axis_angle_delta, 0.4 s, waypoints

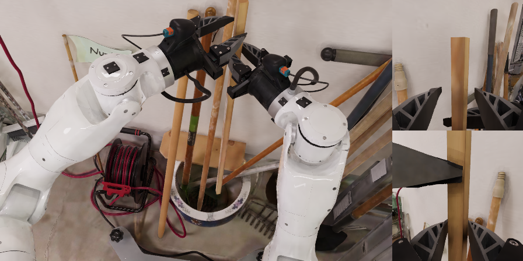R 597 -68 1172, 74 67 -5, 67 -74 -3, 22. L 589 -62 1238, 67 -74 -6, -74 -67 5, 49. Camera 100 -62 1784, 44 7 -90, 15 -99 0

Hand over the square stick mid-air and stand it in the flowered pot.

right position: 0.7 0.1 -1.3; rotation: 0.02 0.37 -0.93 1.7; gripper: 0.0
left position: -3.7 4.4 -0.6; rotation: 0.58 0.63 0.51 1.0; gripper: 5.0
